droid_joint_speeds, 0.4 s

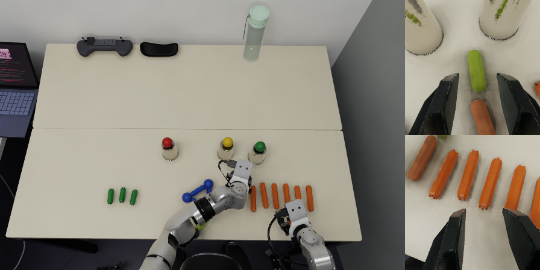R joints 19 -55 -28 -40 59 61 11, 209 -241 72, 67 22 -71, 30 -95 0, 34. L joints -67 -4 -47 36 -75 40 52, 341 -129 47, 65 -25 -72, -36 -93 0, 36. Camera 39 2 1020, 42 -1 -91, -4 -100 -1

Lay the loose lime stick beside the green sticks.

[0.00, 0.00, 0.00, 0.00, 0.00, 0.00, 0.00, 0.58, -0.17, -0.29, -0.15, 1.00, 0.29, -0.41, -0.71, 0.55]
